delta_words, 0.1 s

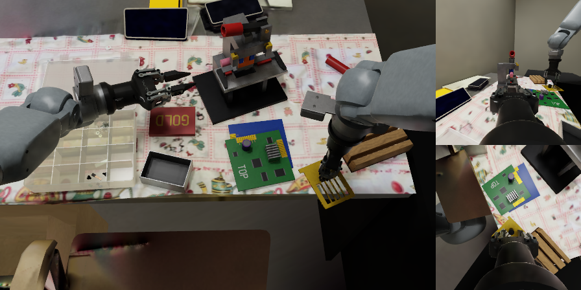R 236 857 395, 0 100 0, 37 0 93, 43. L -65 763 573, 91 17 39, 39 0 -92, 30. Camera 876, 0 88 47, 100 0 0

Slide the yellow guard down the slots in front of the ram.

R down 2 tipaway 0 close 6 L right 0 tipaway 0 open 1
